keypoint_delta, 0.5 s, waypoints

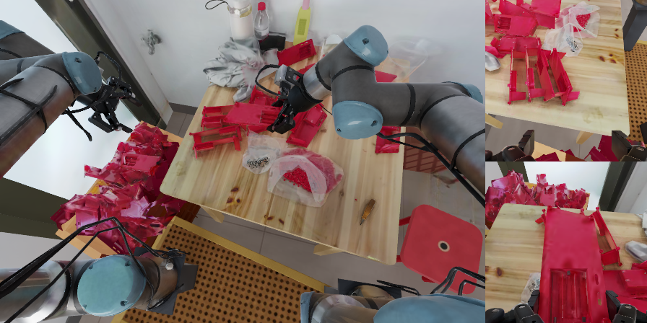R 42 576 392, -51 85 11, 21 0 98, 73. L -356 551 396, 52 85 -8, -14 0 -99, 88. Camera 921, -7 91 41, 100 8 0

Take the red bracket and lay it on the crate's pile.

R423495470507499514489499471 L678474481499500501501499500
